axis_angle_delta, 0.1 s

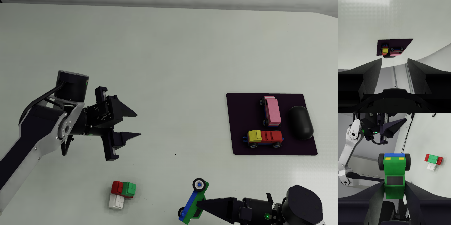R 160 -52 209, 14 99 -9, 23 -12 -96, 31. L 338 108 204, 30 -68 -67, 95 26 15, 46. Camera 23 16 885, 46 2 -89, 5 -100 1

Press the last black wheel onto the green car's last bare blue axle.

right position: 0.0 0.0 0.0; rotation: -0.03 -0.62 -0.79 0.1; gripper: 1.7
left position: 2.3 2.0 -1.0; rotation: -0.13 0.12 0.98 3.4; gripper: 4.6
